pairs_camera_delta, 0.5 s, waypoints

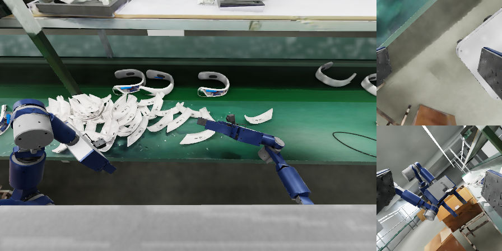R 56 -8 548, -94 -24 -24, -21 -16 96, 86. L -307 134 597, 8 54 84, 77 51 -40, 86. Base. Head 0 51. Camera 676, 0 -62 -78

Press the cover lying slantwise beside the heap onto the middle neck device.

R: position x=+0 y=+0 z=+0 | L: position x=+0 y=+0 z=+0 rotation rx=-0.1 ry=-0.1 rz=+0.0 | base forward=+22 left=-11 turn_left=+0.0 | head pan=+0.0 tilt=-0.2
